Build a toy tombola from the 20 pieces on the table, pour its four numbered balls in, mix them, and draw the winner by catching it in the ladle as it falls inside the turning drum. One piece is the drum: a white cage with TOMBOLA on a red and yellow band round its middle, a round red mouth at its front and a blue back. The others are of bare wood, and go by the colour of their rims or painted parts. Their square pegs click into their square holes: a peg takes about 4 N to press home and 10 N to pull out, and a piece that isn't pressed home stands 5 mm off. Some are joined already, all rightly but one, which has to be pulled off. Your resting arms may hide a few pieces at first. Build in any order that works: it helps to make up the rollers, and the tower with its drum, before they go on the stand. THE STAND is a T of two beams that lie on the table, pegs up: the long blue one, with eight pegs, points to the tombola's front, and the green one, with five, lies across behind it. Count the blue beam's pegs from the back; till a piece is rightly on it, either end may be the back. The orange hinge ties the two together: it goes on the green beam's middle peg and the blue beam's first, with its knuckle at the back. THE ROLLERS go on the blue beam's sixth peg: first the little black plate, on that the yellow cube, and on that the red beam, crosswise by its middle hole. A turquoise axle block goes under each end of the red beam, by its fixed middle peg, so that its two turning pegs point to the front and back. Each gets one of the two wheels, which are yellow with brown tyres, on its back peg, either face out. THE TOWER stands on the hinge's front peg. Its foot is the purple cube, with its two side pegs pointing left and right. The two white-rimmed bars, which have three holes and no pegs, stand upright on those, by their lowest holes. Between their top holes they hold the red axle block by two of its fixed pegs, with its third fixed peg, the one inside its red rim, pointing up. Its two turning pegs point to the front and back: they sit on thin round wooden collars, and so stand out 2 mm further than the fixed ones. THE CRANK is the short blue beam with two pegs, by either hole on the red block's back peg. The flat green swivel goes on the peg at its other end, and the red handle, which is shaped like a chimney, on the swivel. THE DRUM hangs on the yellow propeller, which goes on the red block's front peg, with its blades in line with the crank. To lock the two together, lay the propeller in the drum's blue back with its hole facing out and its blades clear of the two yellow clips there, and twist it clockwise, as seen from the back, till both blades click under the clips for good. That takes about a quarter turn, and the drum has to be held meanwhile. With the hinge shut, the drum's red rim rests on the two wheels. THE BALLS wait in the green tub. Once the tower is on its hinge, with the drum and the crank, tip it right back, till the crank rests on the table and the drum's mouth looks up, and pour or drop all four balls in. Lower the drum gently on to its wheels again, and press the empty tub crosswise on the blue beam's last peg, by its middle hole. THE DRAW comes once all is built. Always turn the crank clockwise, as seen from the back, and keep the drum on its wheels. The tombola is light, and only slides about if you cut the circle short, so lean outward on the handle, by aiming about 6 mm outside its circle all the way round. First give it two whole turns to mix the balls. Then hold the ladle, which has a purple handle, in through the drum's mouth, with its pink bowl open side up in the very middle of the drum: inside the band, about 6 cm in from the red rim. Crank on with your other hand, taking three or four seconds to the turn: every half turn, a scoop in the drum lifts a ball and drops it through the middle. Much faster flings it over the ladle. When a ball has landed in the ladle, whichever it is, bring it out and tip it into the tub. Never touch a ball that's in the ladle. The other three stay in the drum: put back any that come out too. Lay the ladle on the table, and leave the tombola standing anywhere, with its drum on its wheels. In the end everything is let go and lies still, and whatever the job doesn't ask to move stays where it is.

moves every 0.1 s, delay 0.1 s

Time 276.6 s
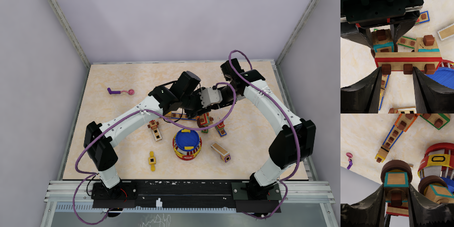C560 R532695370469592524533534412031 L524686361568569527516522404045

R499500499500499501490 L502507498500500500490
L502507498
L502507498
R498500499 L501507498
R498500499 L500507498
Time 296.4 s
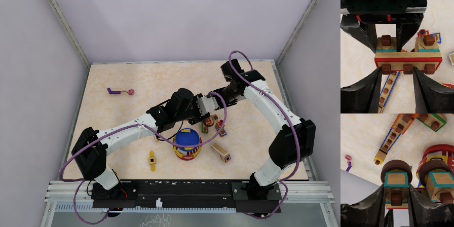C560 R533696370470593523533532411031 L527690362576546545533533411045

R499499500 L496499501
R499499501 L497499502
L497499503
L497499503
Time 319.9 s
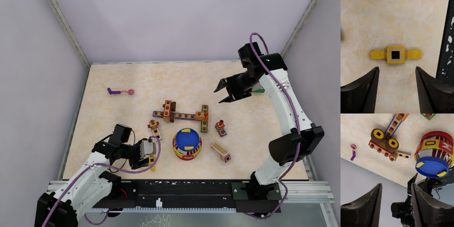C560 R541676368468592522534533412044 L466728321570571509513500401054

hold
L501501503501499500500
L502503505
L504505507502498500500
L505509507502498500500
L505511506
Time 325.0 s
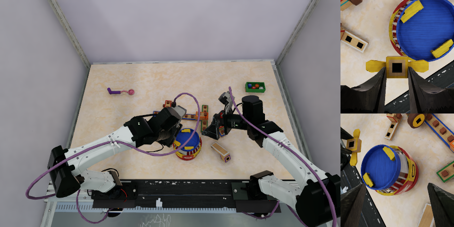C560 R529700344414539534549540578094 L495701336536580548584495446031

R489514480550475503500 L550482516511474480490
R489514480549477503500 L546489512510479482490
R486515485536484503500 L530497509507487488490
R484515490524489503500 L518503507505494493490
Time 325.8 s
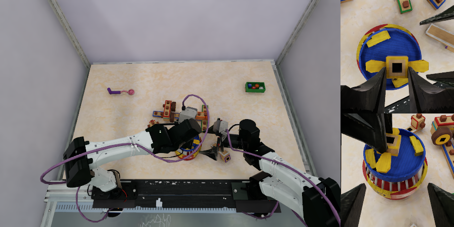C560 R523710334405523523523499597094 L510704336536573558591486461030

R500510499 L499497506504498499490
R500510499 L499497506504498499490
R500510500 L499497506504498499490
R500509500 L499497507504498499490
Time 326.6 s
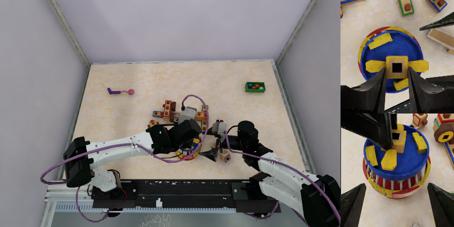C560 R523712333406524523524500597094 L510704337536571561592486462030

L499498501
L499498500
L499498500
hold
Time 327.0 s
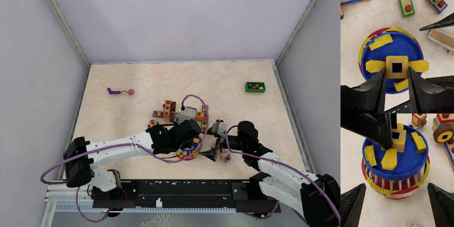C560 R523712333406524523524499597094 L510704337536570561592486463030

hold
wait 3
R499499501 L499501501
R497499503501501501500 L498501503
R494499504 L498501503
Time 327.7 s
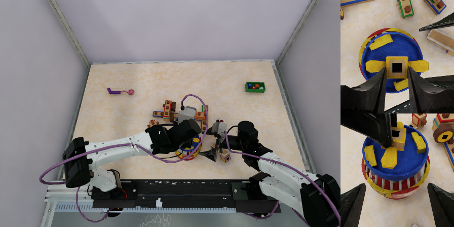C560 R523713333406524523524499597094 L510703338536570562592486463031

R492499505 L498501502
R492500506
R492500507
R492501506
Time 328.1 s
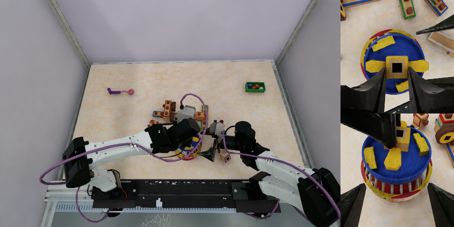C560 R521714334406524523523499597094 L509703338535570562592486463031

R491501505
R493501503500501501500
R495501503499500501500
R498499502
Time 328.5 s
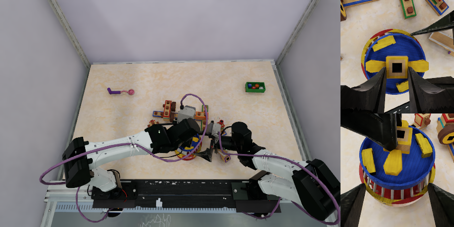C560 R518716334406525522523499597094 L509703338535570562592487463031

R498498502
R499496501
R499497501
R499498501499500501466
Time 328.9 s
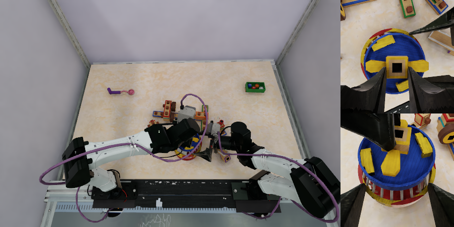C560 R518717334406525522523499597094 L509703338536571561592486462031

R499498501499500501466
R499498500499500501475
R499497500499500501487
R499497500499500501487
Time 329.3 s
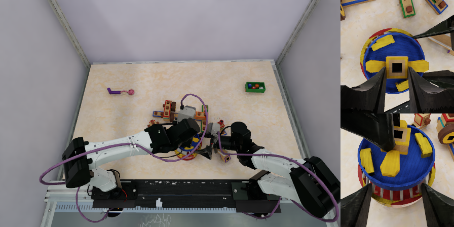C560 R518717334406525522523500597074 L509703338536571561592486462031

R499498500500500501487
R499498500
hold
hold
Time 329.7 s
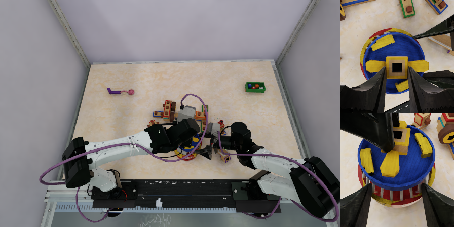C560 R518716334406524522523501597074 L509703338536571561592486462031

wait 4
L502501500
L504503499501500498490
L504508499
L503513498
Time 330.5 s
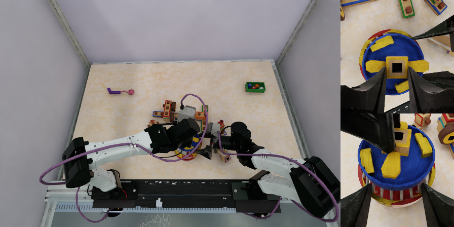C560 R518716334406524522523501597074 L510704338536570561592486462031

L500510499500500500490
L498506501
L497502502500500501490
L496502502500499501490
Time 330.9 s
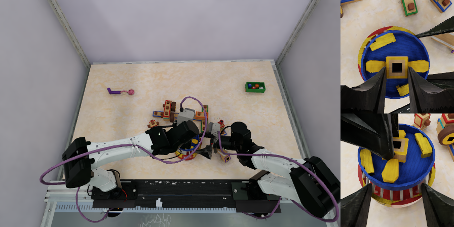C560 R518716334405524522523500597074 L509707338536570561592486463031

L496503501502499505490
L496504499503499509490
L497505499504499512490
L498505499505499514490
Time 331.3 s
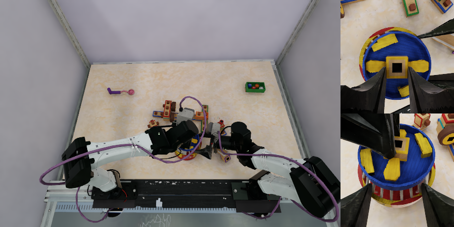C560 R518716334405524522523500597074 L509708338535570562592486463031

L499506500505499514490
L501505499504500511490
L501504499503500508490
L501503499502501506490
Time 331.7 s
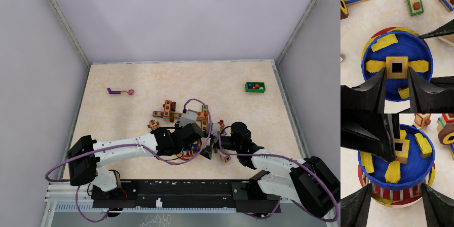C560 R518716334406524522523500597074 L509709338530571564593495463031

L501503499501501505490
L501503499501501505490
L501503499501500505490
L501503498501501505490
L501503499501500505490
L501502499501500504490
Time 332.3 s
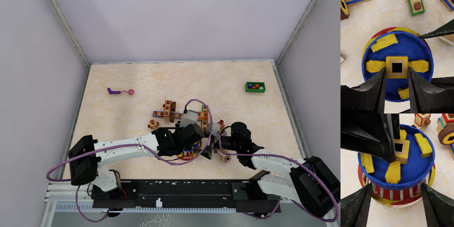C560 R518716334406524522523500597074 L509709338528571565593497463031

L500502499
L500502499
L500502499
L500502499
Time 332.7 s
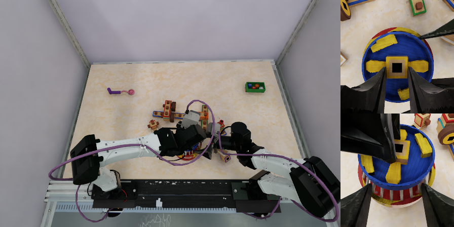C560 R518716334406524522523500597074 L509709338527571566593499463031

L500502499
L500502499
L500502499
L500502499
L500502499
L507500496500517500490
L514498494501533500490
L513499492501542500490
L510500489499546498490
L508500485498547498490
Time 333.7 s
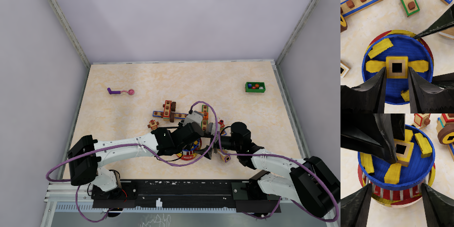C560 R518716334406524523523500597074 L510709339540570559581503442031

L506501484498548498490
L505501484500548499490
L504501484501548498490
L503502483501548498490
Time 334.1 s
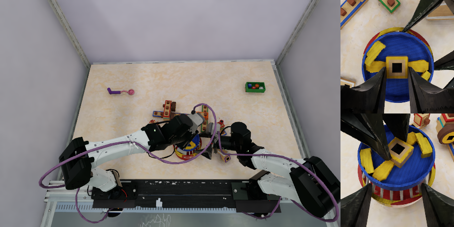C560 R518717335406524523524500597074 L510709338555572543561501420031

L501503482500548498490
L500503481500548498490
L498504481500547499490
L496504481500546499490
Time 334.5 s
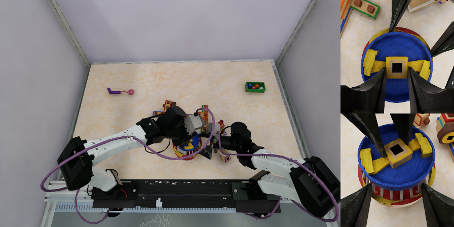C560 R518717335406524523524500597074 L511709338568571521529501404031

L494504481499546500490
L494503484499543500490
L494503487499540499490
L499502494499526498490
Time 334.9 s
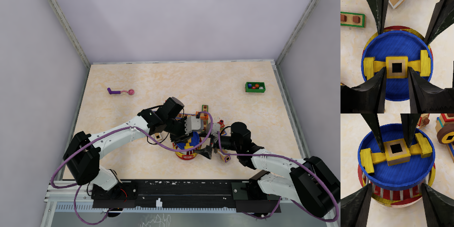C560 R518716335406524524525500597074 L510709338569572498497500400031

R499499497 L500501498500514498490
R499499495500496500490 L501500498501500497490
R498499495500496500490 L502499500501490497490
R498499495500496500490 L501500497501487497490
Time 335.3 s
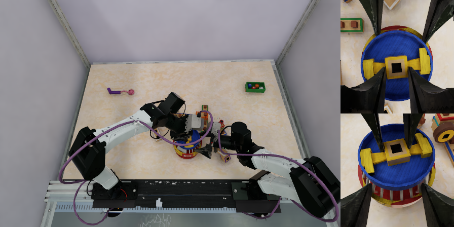C560 R519716336406524526527500596074 L511709339569572492490499401032

R498499495500497500490 L499501497501485498490
R499499497 L498501497501490498490
L499502498501495499490
R500498502 L499501500501497498490
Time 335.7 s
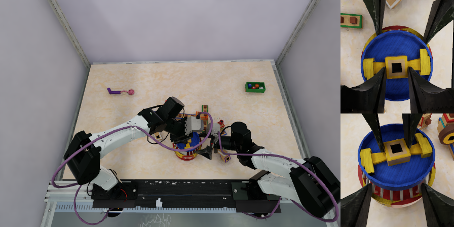C560 R518717334405524522522500598074 L510710337570572498498500400031

R500499502
R500499502
R500499502
R500499502
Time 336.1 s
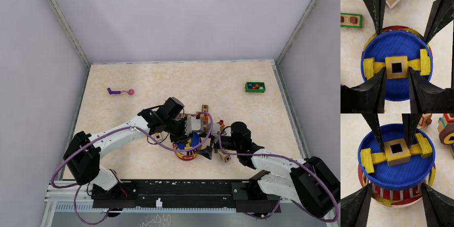C560 R518716334405524521522500598074 L510709337570572499498500400031

R500499502
R500499503
R500499503 L500501501
R500499503 L500501501
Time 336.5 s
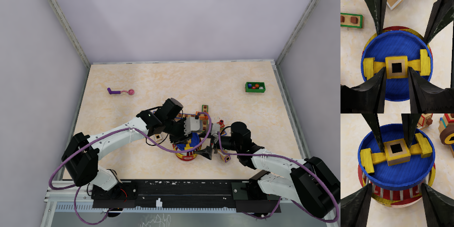C560 R518716334405524521522500598074 L510709336571570500500500400031

R500499503
R500499503
R501499503
R501499503
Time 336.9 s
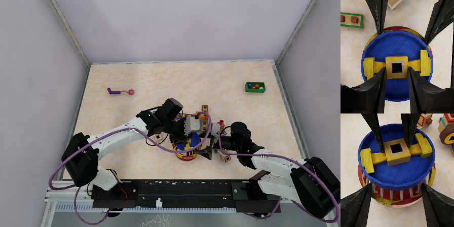C560 R518716334405525521522500598074 L510709337571570500500500400031

R500500501500501500522 L500501500500500500514
R500500500500500500522 L500501500500500500512
R500502499500499499519 L500500500500500501511
R504509498500499497500 L498500498
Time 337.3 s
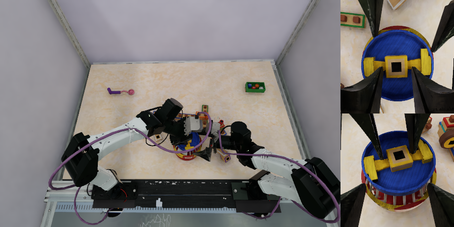C560 R517714334405522521522501597094 L510710337571570502501501400042

R508516495498498494500 L496499497
R512520492497497493500 L493498496498501502500
R521521486493495491500 L488492494496501504500
R529523481490493489500 L482487492495502505500
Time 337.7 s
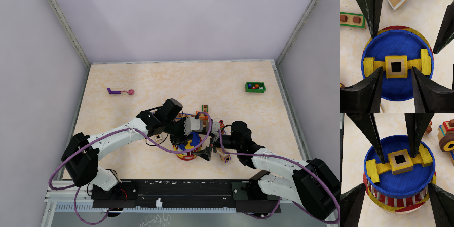C560 R517713334404521520521502598095 L510710337571570502501501400042

R541514480486497488500 L474472491495502506500
R549506479482501488500 L470455495496501503500
R541497495476512483500 L466442511501493499500
R529493509470520479500 L461438521504486496500
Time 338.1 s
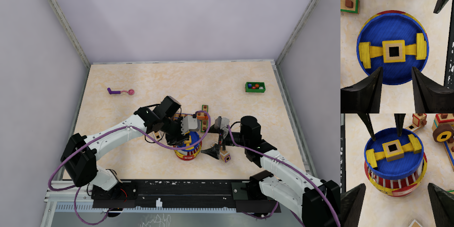C560 R527707334406526523525505597095 L504707336565576499503496400042

R507497523467524476468 L455451529505479495500
R498505534467528474468 L453464534505474496500
R488519537468530473476 L452476534504471496500
R484525538472532473500 L452483533503469497500
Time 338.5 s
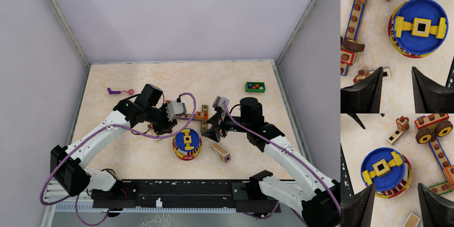C560 R523692345416544532545522587063 L489694348565573520528502404042

R478528536479532474500 L450490529502468496500
R474531535484532475500 L451493529503468496500
R470541531488532475500 L450494528505467495500
R469547528492531476500 L451494528506467495500
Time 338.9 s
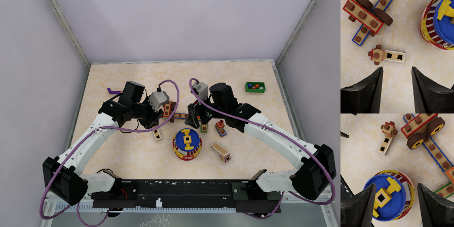C560 R506692355432561542567527569063 L473695356554574540558501418042

R468553522496529478500 L450494526507467495500
R469556519500528479500 L449493525507467494500
R469558514503527481500 L447493522508467494500
R468557511507526482500 L446493519509466494500
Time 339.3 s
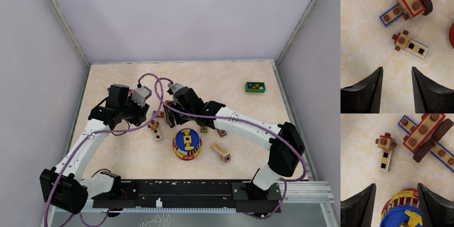C560 R490701358448569550581522554063 L458698361541572555579502439042

R468558506510524485500 L446493515509467495500
R467558502512521486500 L446493512510467495500
R479556502510514487500 L454492509509473496500
R489552504508509487500 L462493506508478496500
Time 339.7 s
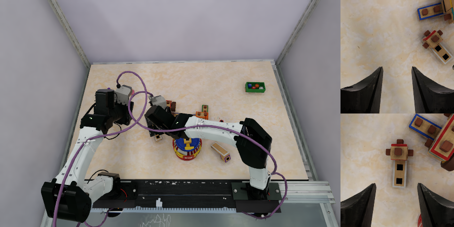C560 R472715354461570561590514541063 L441700363521570568595502469042

R506541510505505486500 L477491505507487497500
R516532514504503486500 L487491504506493498500
R520524514503502487500 L494489504506497499500
R522521513503502487500 L497488504506499499500
